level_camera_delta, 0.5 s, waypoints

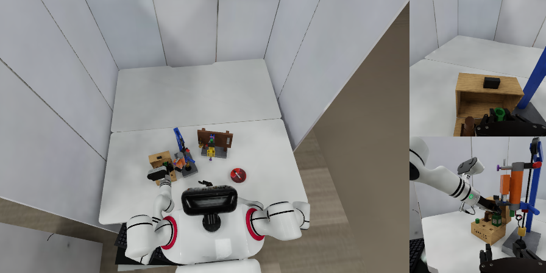R -57 1206 371, -87 26 43, 44 0 90, 45. L -252 1216 510, -16 54 82, 96 -11 26, 20. Camera 1326, -2 87 50, 100 2 0

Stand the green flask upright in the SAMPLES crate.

R500500500500500500501 L509523493508499514489
